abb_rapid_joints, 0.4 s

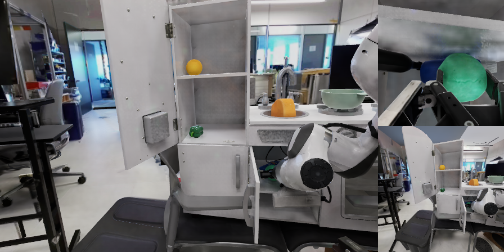R joints -15 76 13 -77 -154 139 149, 778 -95 -229, 80 -37 -47, 39 92 -5, 55. Camera 183 434 173, 92 -30 -25, -33 -94 -6
MoveAbsJ [-15.5,75.6,12.9,-77.3,-153.6,138.7,149.3], vmax, fine, tool0;
g_MoveTo 54.6;

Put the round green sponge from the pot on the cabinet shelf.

MoveAbsJ [-15.3,77.4,13.2,-73.6,-155.1,139.9,149.5], vmax, fine, tool0;
g_MoveTo 15.3;
